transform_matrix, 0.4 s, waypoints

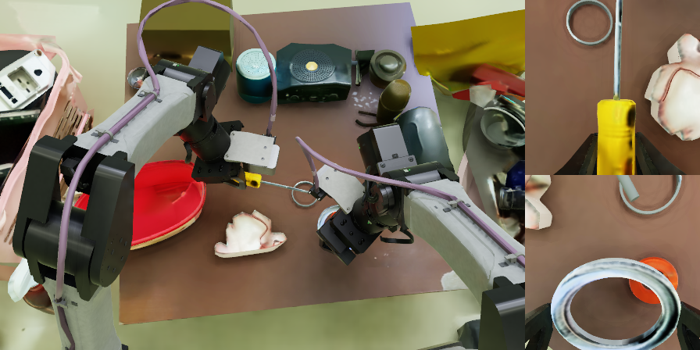R 243 -128 58, 9 29 -95, 73 -68 -14, 80. L 326 37 75, -16 -42 -89, -98 20 9, 22. Camera -12 6 852, 40 0 -92, 0 -100 1
right matrix: 0.682 0.725 0.093 0.243 0.678 -0.675 0.291 -0.128 0.274 -0.135 -0.952 0.058; gripper: 0.080
left matrix: -0.138 -0.977 -0.163 0.326 -0.886 0.195 -0.421 0.037 0.443 0.087 -0.892 0.075; gripper: 0.022

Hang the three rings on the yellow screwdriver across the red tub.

right matrix: 0.488 0.857 0.165 0.246 0.708 -0.500 0.499 -0.111 0.511 -0.127 -0.850 0.085; gripper: 0.039
left matrix: -0.107 -0.991 -0.086 0.282 -0.821 0.137 -0.555 0.070 0.561 0.011 -0.827 0.110; gripper: 0.000
